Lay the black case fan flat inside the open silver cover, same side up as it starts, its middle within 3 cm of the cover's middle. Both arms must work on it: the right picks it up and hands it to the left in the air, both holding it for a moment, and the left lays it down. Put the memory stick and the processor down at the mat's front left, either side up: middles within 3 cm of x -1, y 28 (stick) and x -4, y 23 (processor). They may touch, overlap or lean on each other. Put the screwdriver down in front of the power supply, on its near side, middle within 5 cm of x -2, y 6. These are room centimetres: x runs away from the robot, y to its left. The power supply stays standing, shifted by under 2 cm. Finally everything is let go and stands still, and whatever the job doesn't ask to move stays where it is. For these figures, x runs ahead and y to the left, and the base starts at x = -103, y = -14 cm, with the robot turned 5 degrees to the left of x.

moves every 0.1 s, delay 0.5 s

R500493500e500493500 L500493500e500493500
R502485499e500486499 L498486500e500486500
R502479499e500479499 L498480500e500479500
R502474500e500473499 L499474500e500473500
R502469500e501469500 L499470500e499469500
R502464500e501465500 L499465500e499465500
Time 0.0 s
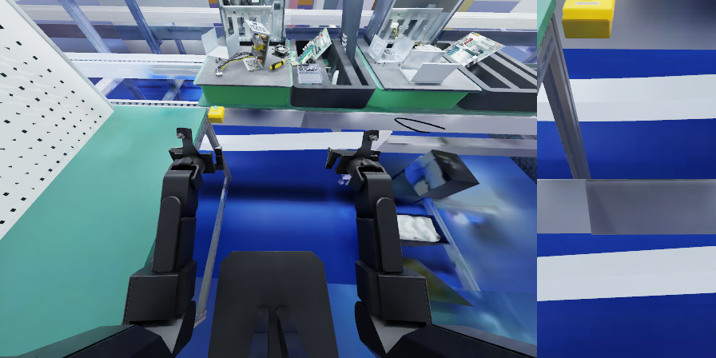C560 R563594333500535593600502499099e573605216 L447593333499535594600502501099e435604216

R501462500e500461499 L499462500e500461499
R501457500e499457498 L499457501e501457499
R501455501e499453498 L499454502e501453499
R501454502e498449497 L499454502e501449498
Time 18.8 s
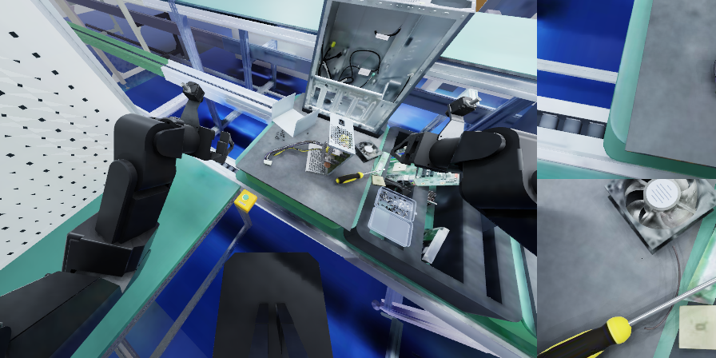C560 R590577316504576565595518473050e637557237 L466573323526571566593501463099e408589250

R480546488497527517500
R492527495497519510500
R491522498497516511500 Le499497489
R500501499499511506500e409535476 L500500498
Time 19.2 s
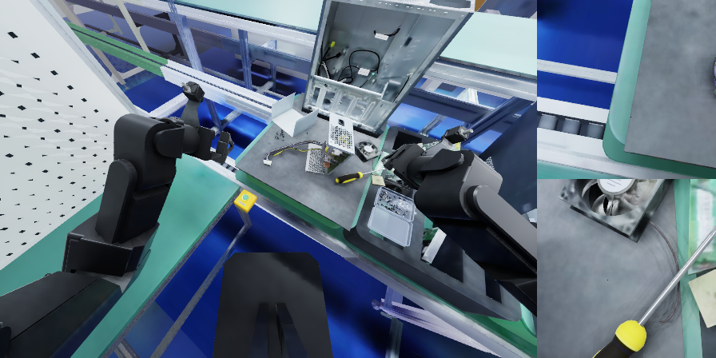C560 R588587313516573567575535443050e623576238 L466573323526571566593501463099e408589250

R485509497498516515500e369538482 Le500496496
R486509495498519517500
R489505502498516514500 L499503499
R494499505501509508500e456498515 L499504499
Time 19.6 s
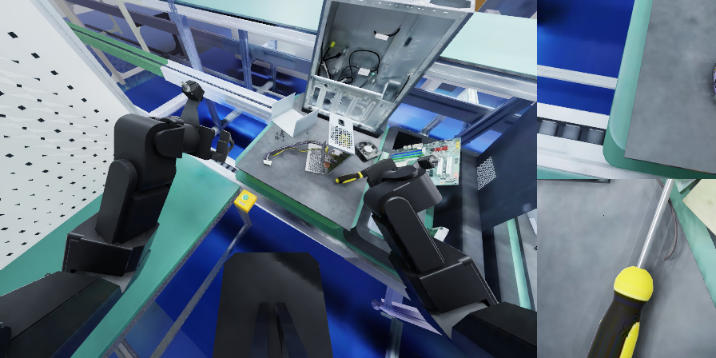C560 R583598311522576561552544427050e593598233 L466573323526570567593501463099e408589250

R498498505501504504500e491498508 L499504498
R505500500 L499502499
R503500500
hold
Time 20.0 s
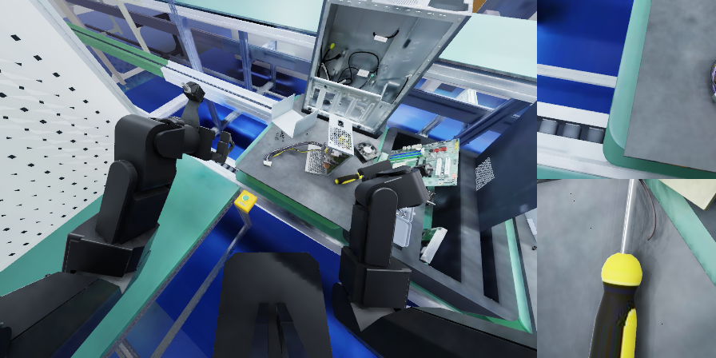C560 R578601310520581555529549417050e559608229 L466573324526570567593501463099e408589250

R502500500
hold
hold
hold
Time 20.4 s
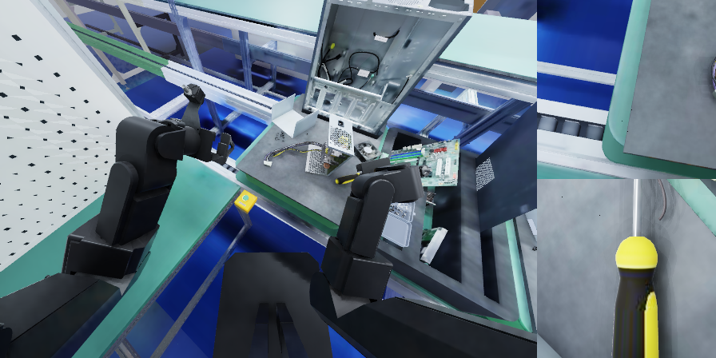C560 R576601311518581556524551417050e550607232 L466574323526570566593500463099e408589249

R506513508
R511528516
R508530514
R502523508e518499498
R497517505e516499498
R500514505
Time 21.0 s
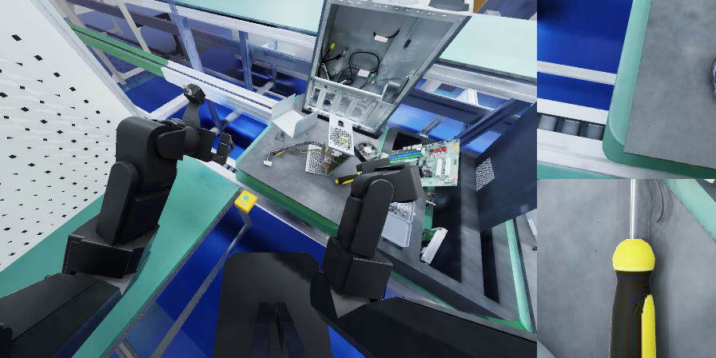C560 R577602313518580556523552418050e551607232 L466574323526570566593500463099e408589249

R495512503499500500485
R494511502499500501485
R493509501499499502492e506499499
R494508501e508499499
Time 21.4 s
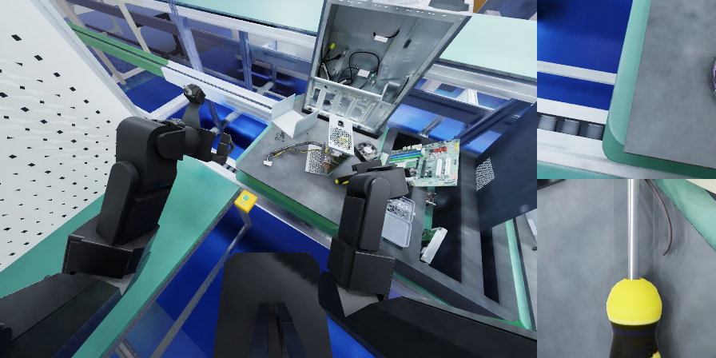C560 R580611318520581556523552417050e556608232 L466574323526570566593500463099e408589249

R494505501
R498505500
R496505500
R496505500
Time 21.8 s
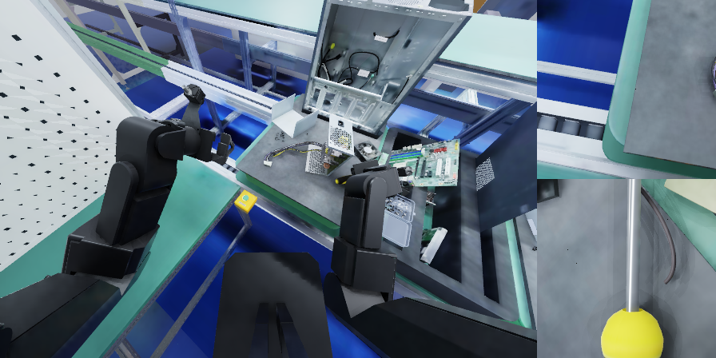C560 R580615320520581555522551417034e558608232 L466574323526570566593500463099e408589249

R496505499499500502475
R495504499499500502475e503499499
R495503499499499501484e503499499
R496503499499499501484
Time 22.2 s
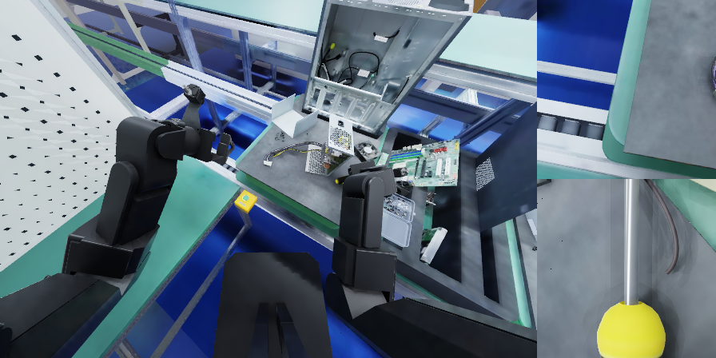C560 R579616320520581555523551417034e559607232 L466574323526570566593500463099e408589249

R497503499499499501484
R499488492
R501474486
R503461492
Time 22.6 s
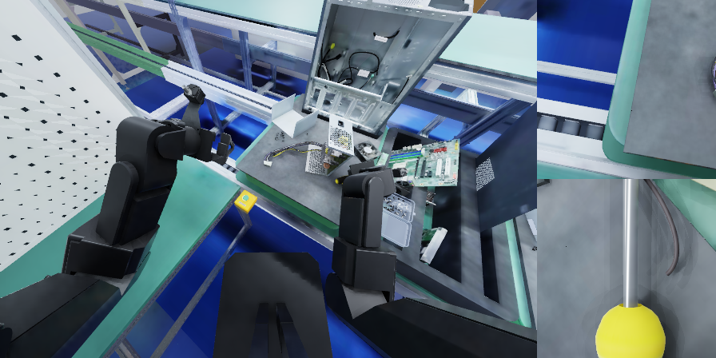C560 R579616321521581555523551417025e560607232 L466574323526570566593500463099e408589249

R504453499504499497490e496498515
R500468504504499499490e485499512
R497480507506502503490
R498491503504501501490
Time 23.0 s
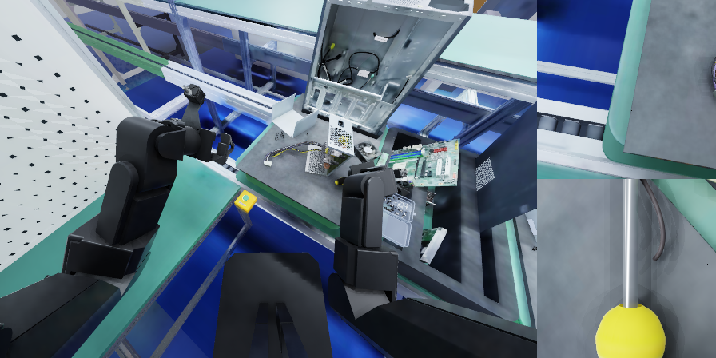C560 R578615317518584551521548415025e562607233 L466574323526570566593500463099e408589249

R500492502503501501490
R499491502503500501490
R500491502503501501490
R500493501
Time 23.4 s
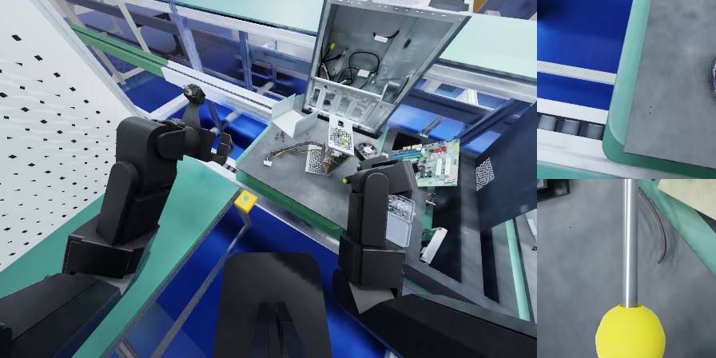C560 R580605316520583552525547415025e564607235 L466574323526570566593500463099e408589249

R499495502
R498496502
R499497502
R500498501
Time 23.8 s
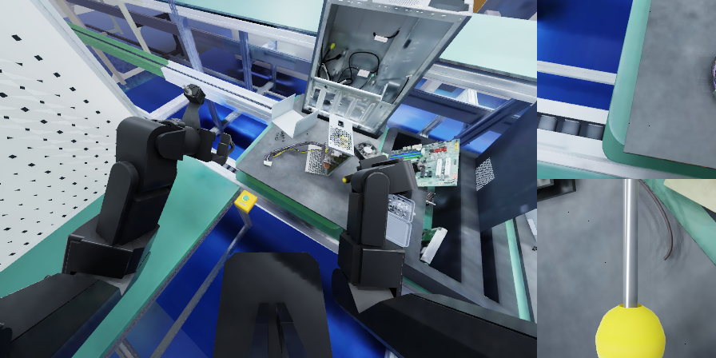C560 R580605316520582553524548416025e564607235 L466574323526570566593500463099e408589249

hold
hold
R498493494502493497490
R497487488505487495490
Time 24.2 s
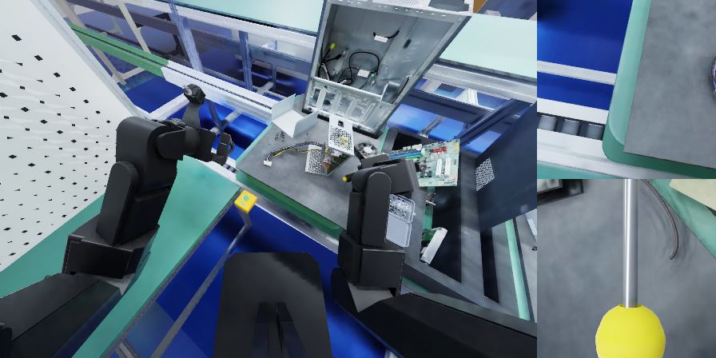C560 R580604316520582554524549416025e564607235 L466574323526570566593500463099e408589249

R497479477508480490490e526499460
R497478469509474486490e539496447
R492475469511472486490
R491473471511471485490
R486475474509471486490
R484477476508472486490
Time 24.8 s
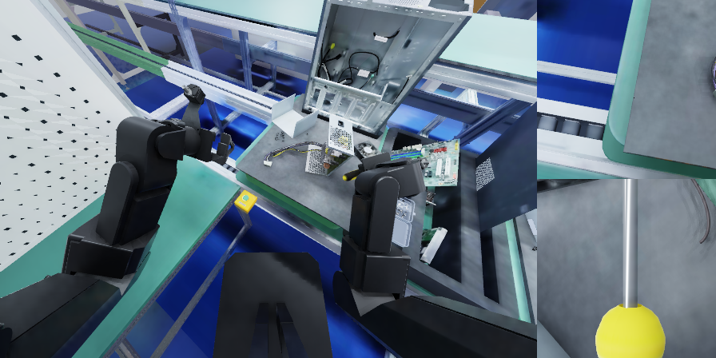C560 R577599314513577563538555426025e568606229 L466574323526570566593500463099e408589249

R473477480500472486490
R464478480493472484490
R448475495494469484490
R445477503495470484490e597415652
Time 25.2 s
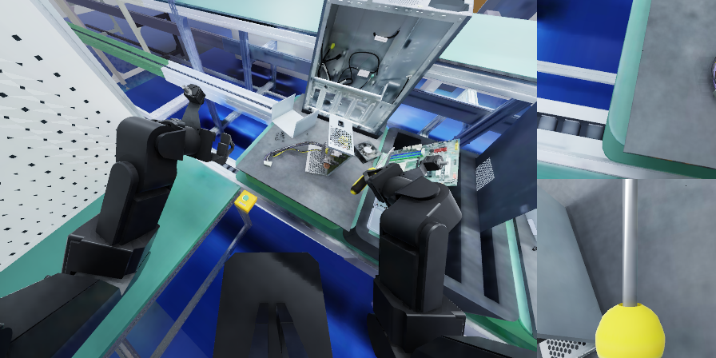C560 R572589305496564576572555458025e583603214 L466574323526570566593500463099e408589249

R448491505493466481490
R450502502489463477490e548379662
R458520502488460473490e529399622 L501497501
R470534507489459469490e517419585 L501498501
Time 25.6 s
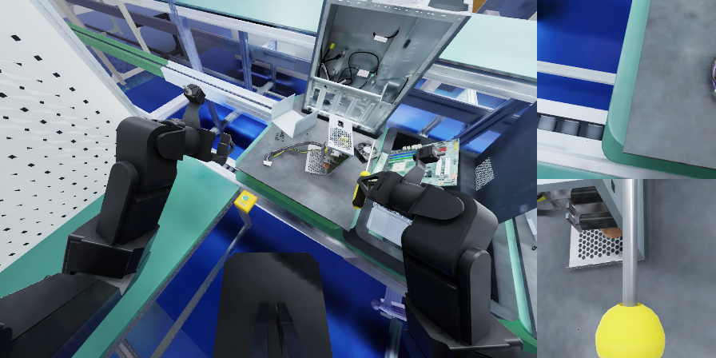C560 R558581298480570568590541485025e599594221 L466574323526570566593500463099e408589249

R493554514492464470490e520445537 L500498501
R510562521495473478490
R519569515492479482490
R521566517493480483490
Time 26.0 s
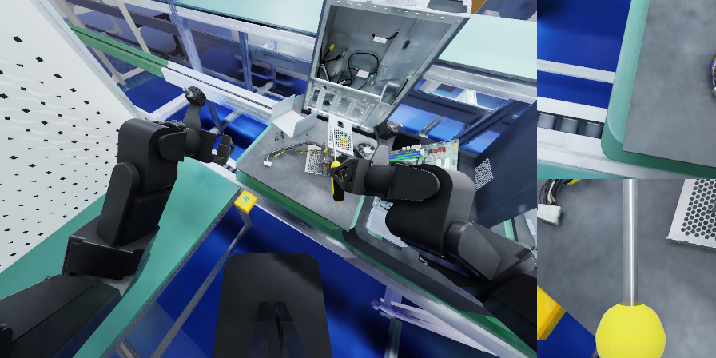C560 R537578300463576553593530522025e615576258 L466575323526571566593500463099e408590249

R518557510494489488490
R518545512498500493490
R512531504499502496490
R510525498498502496490
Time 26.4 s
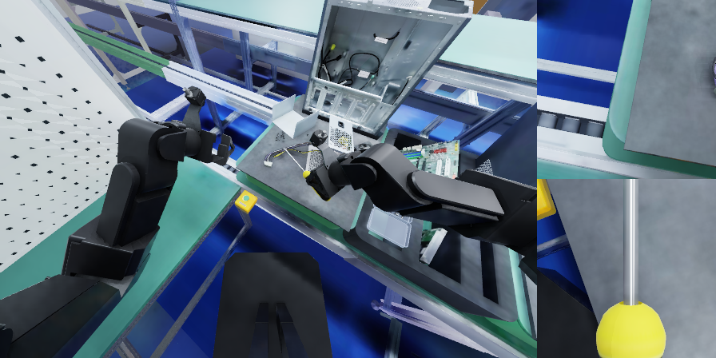C560 R531600304468591527571504570025e620558273 L466575323526571566593500463099e408590249

R507518494497501497490
R508513494497501498490
R507510495498501498518
R507510495498501498518
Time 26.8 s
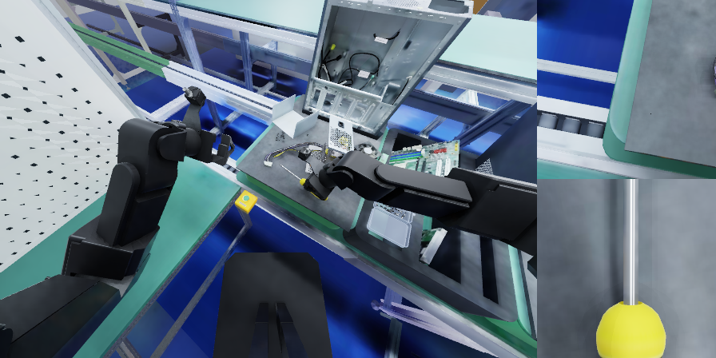C560 R534611309472593525568500574025e621558273 L466575323526571566593500463099e408590249

R506510494498501498515
R507510494498501498500
R505508495
R503504498
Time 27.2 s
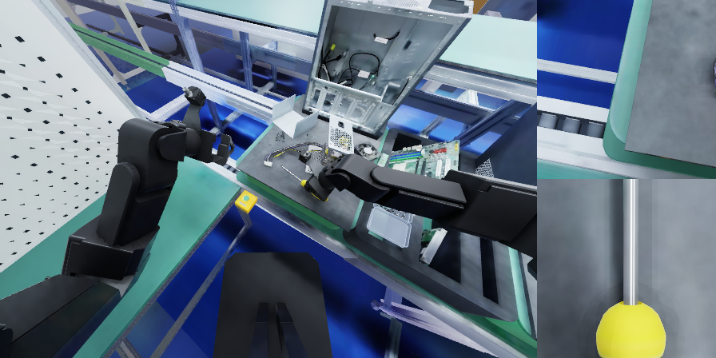C560 R535613309473593525568500573033e621558273 L466575323526570566593500463099e408590249

R502501499
R501500500
hold
hold
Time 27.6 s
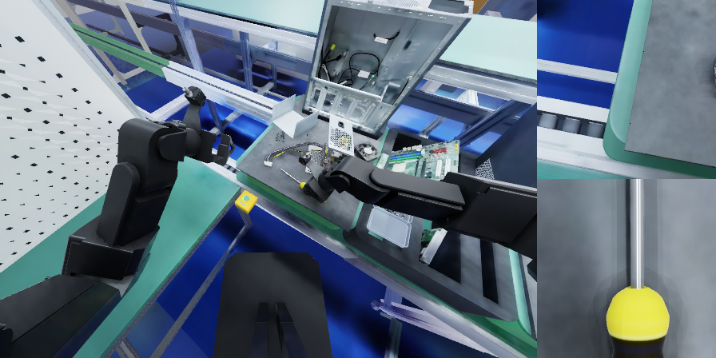C560 R535615308474594524568501573041e621559272 L466575323526570566593500463099e408590249

hold
R499483499
R498467498
R505446498504503504500
R516434500508506507500
R544442501510509507500
R559455500510509507500
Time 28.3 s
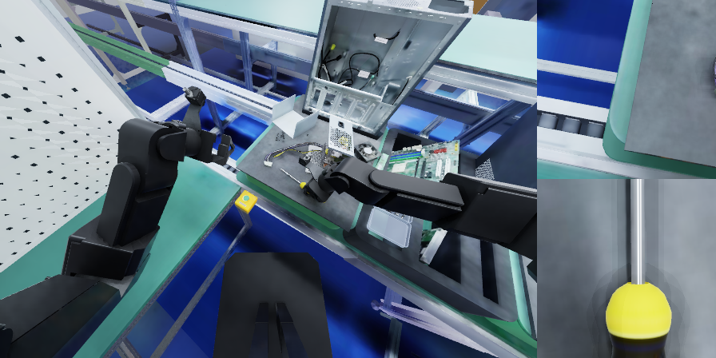C560 R536615306476595521569501572041e622557272 L466575323526571566593500463099e408590249

R573468504509511505500
R573478504507510504500
R571486517507510503512e523451448
R574493530508512502512e514461461
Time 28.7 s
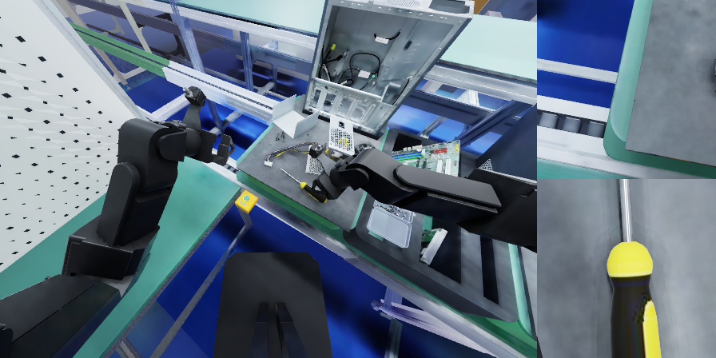C560 R543599305471591529574502567041e629549265 L466575323526571566593500463099e408590249

R570504543507513502528
R567508548506512501522
R561511555506512502531
R557513556506511502520
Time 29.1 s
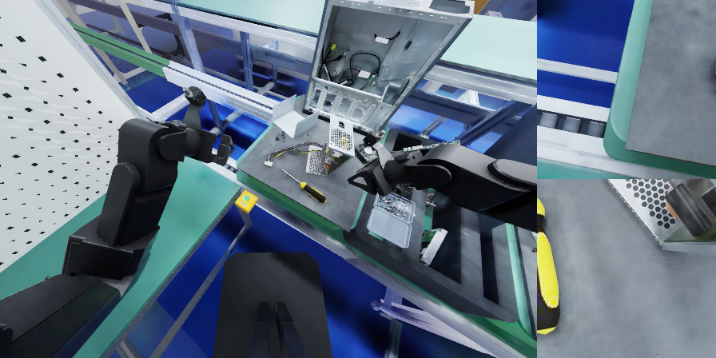C560 R568590307467585542581502559045e644531245 L466575323526571566593500463099e408590249

R542509548506509502520
R529503540505507502511
R515494525504504501506
R507490516504503501500
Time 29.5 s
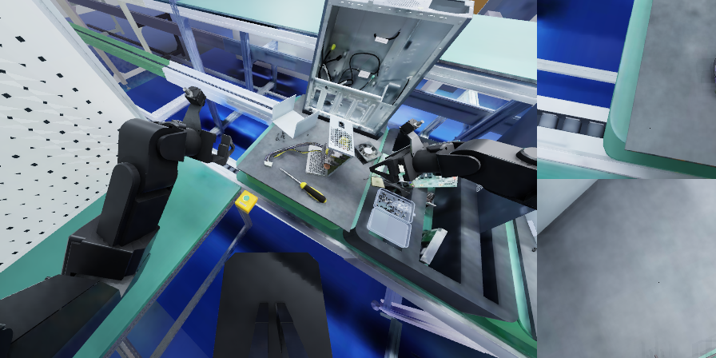C560 R592594322471580552588501548079e646525239 L466575323526571566593500463099e408590249

R499489509503500501500
R498489508
R498489508
R498489508503500501500
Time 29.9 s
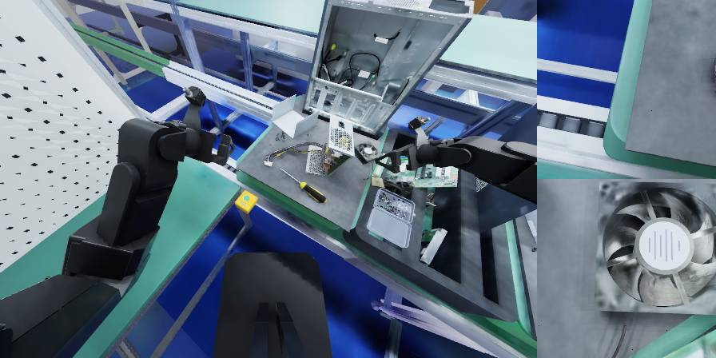C560 R605601334474578556591501540099e645529242 L466575323526571566593500463099e408590249

R497491506
R497495503
R498497502
R498497501
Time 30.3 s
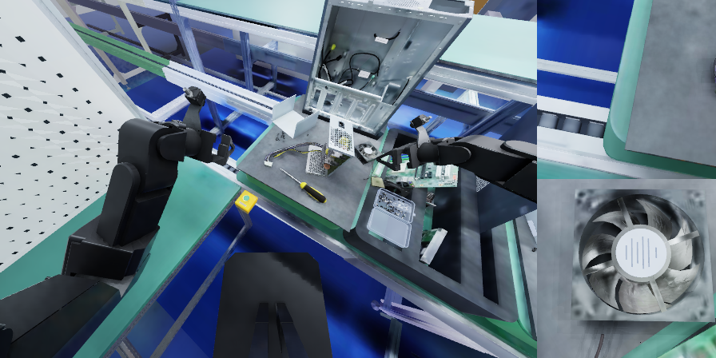C560 R605600335474578557592501540099e645530242 L466575323526571566593500463099e408590249

hold
hold
hold
R498511508502500501500
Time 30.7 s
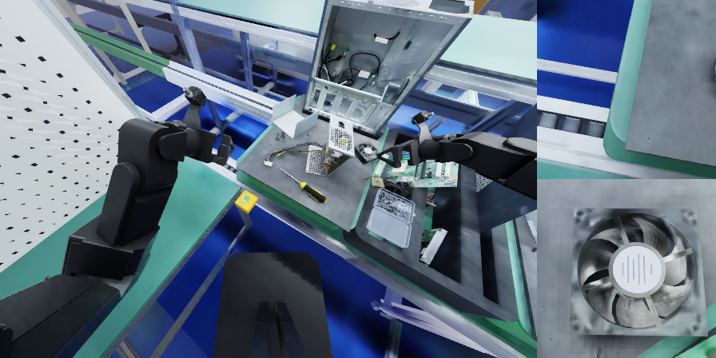C560 R605598336474576559592501540099e645530242 L466575323526571566593500463099e408590249

R496523515503499501500
R495538518502499501500
R498542517501500501500
R503541510
R503538504
R504525499
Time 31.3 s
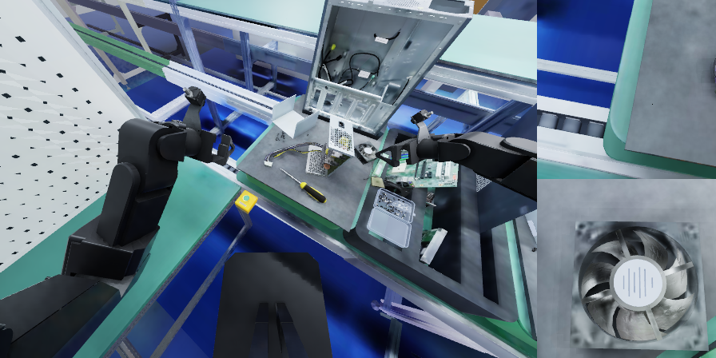C560 R603600340472574561591500542099e643533245 L466575323526571566593500463099e408590249

R503517496
R503511495
R502511495
R501511495
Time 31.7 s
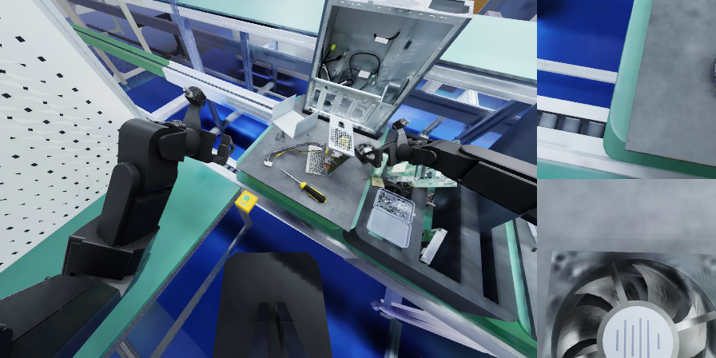C560 R601612347470571564591500542099e640542250 L466575323526571566593500463099e408590249

R500510494
R501509494498500499460
R501508494498500499460
R500508494498499499471
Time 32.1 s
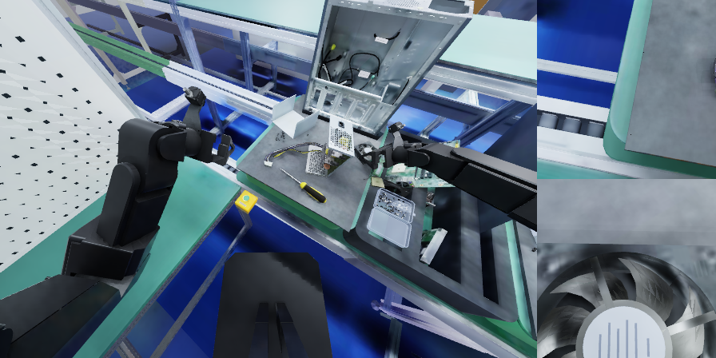C560 R602614348471571564591500541099e639544252 L466575323526571566593500463099e408590249

R500508494498499499488
R501507495499500499488
R501506496499500500488
R500506496
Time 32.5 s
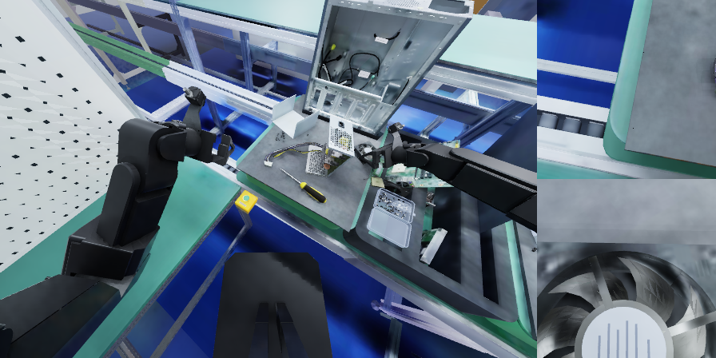C560 R602615348471571564591500541070e639544252 L466575323526571566593500463099e408590249

R501505496
R501505496
R501505496
R501505496
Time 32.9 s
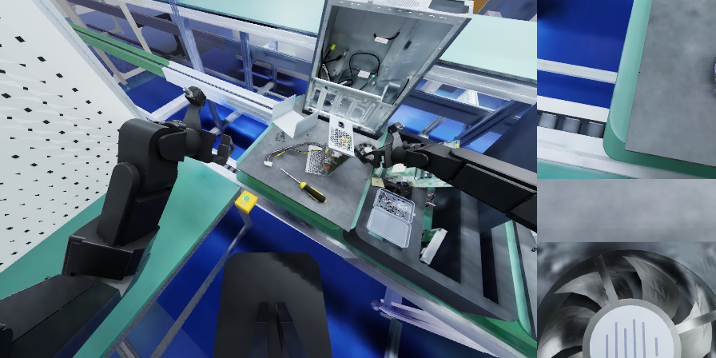C560 R602615348470570564591500542070e639544252 L466575323526571566593500463099e408590249

R501504497
R501505496
R501505496
R501504497
R501504497
R501504497
R501504497
R501504497
R501490494 L507496502501506499500
R502476492 L513492505501512498500
R496453488499493499490 L516487510501516498500e477473522
R494431490502487500490 L517482515503519499500e472464530
R493416496506486501490 L516484514503521502500
R491409501508487501490 L520486513502521499500
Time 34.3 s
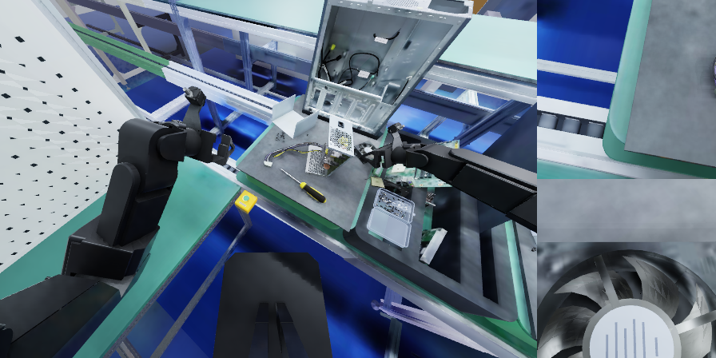C560 R602615348471571564591500541070e639543251 L468575323529570565591499460099e407588250

R480412500507486501490 L522486515502521498500e490471530
R471416499507485501490 L521485516501520498500e491467533
R455427499507482502490e500496502 L516486516501520501500
R446437498507481501490e496505511 L519486516501520498500
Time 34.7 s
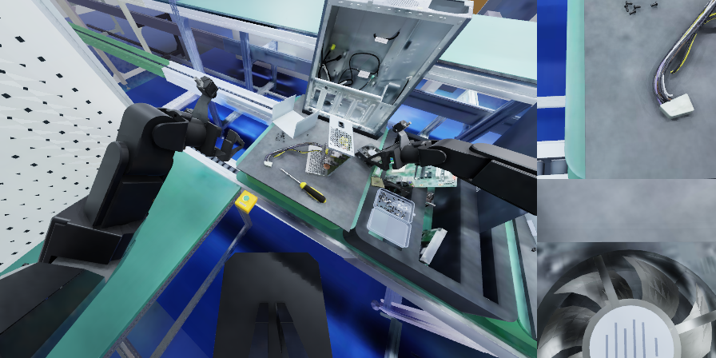C560 R600603339463576554585504553070e642535248 L476570325549568555576498435099e401580258

R437450501507482503490 L522486517501520498500
R424459501507480504490 L525485516501521497500e512473536
R424465499506481504490 L526484516501521497500e514469538
R427468497506482503490 L521487517501520499500
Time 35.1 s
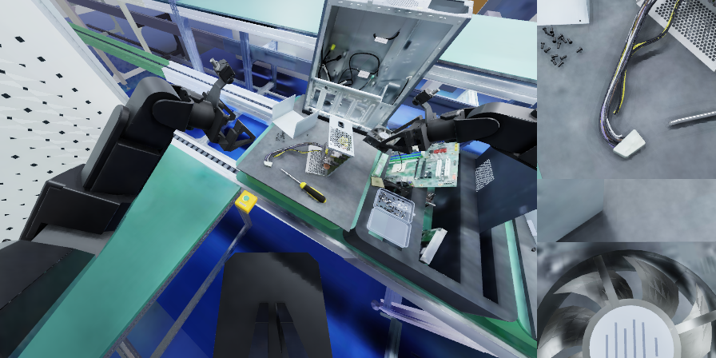C560 R591580336454576545572503569070e644529247 L487564328567565537550498413099e399570269

R428471496505482502490 L525486517500520498500
R428473495504482502490 L527486516500520498500
R438473497504485503490e472515539 L526485517500520498500e530462538
R449474497504488503490e475512532 L524485517500520498500e532455537
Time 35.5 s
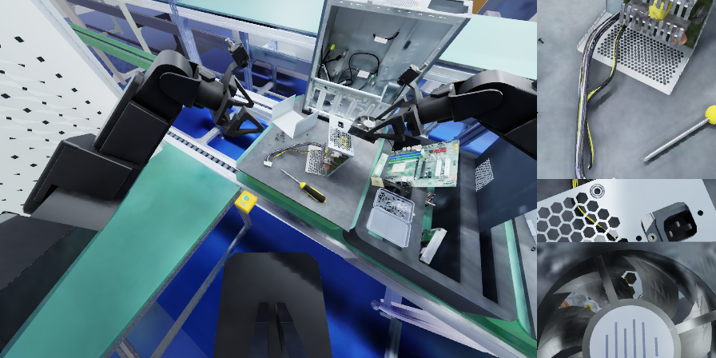C560 R568569335443575535555503583070e639534256 L495559332578561515520499402099e404562282

R472478499504493503490 L517490517500514500500
R491478502505497503490 L514492514499509500500
R501481503505500502490 L507497507499505500500
R501482503504500502490 L503497506e504487505
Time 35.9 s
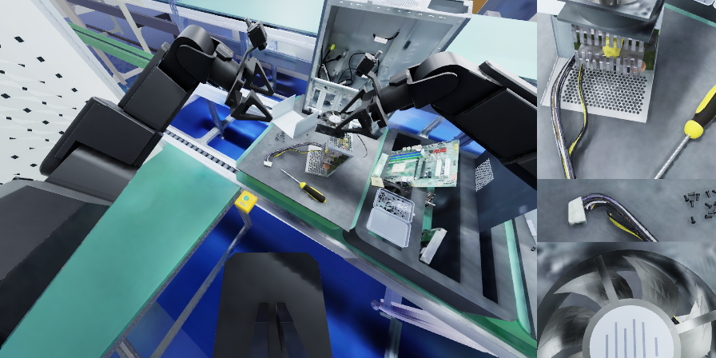C560 R542566333437575521536503593070e631540270 L506554335581557489487501401099e413551295

R501483502504500502490 L501496502e499491502
R501482503504501502490 L500497501
R501485502503500501490 L500496501
R501489500 L500497501
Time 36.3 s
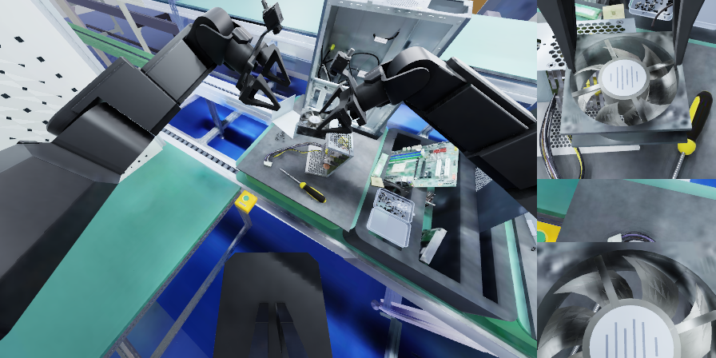C560 R534565332435574517529504596070e625543277 L511551339579557476471501404099e421541303

R501494500 L500496501
R502497500 L500497501
R501498500
hold
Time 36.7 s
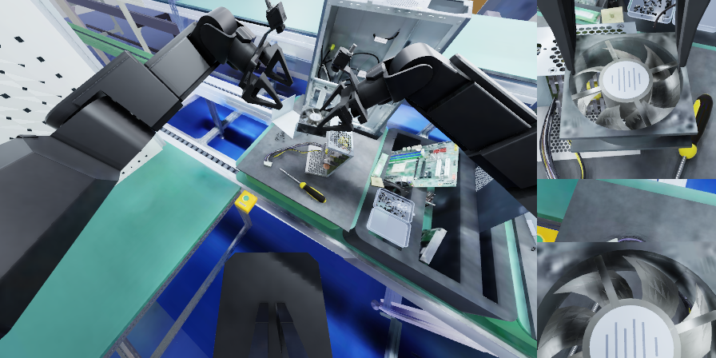C560 R534562333434573519529502596070e625543277 L512551339579556475470500405099e423539304

hold
hold
hold
hold
